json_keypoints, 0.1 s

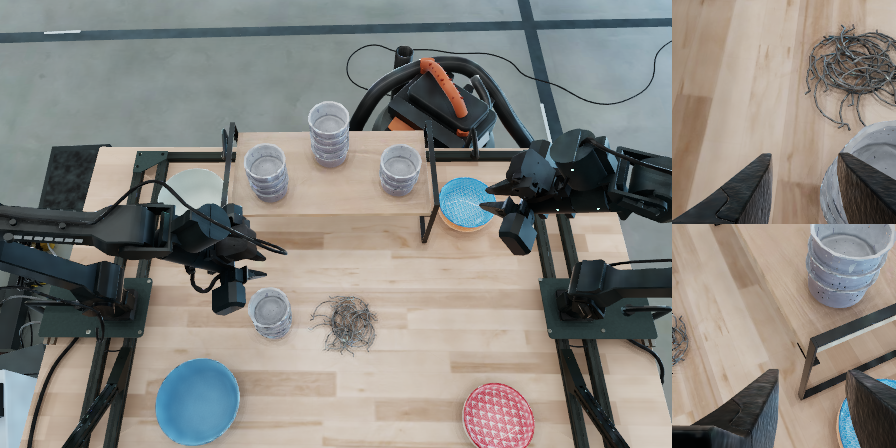R 105 -239 289, 32 66 -67, 90 -43 1, 27. L 30 157 179, 8 -65 -76, -99 -11 0, 27. Camera -298 4 1022, 44 2 -90, 0 -100 -2
{"right": {"points": [66.2, -319.1, 369.7, 83.7, -229.2, 288.6, 126.5, -249.4, 289.3]}, "left": {"points": [20.2, 234.0, 270.3, 6.3, 153.8, 179.1, 52.7, 159.2, 179.3]}}

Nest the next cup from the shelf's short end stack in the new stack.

{"right": {"points": [66.2, -318.9, 369.6, 83.5, -229.1, 288.5, 126.4, -249.3, 289.1]}, "left": {"points": [52.0, 240.3, 311.3, 51.3, 158.7, 220.2, 96.9, 171.9, 220.4]}}
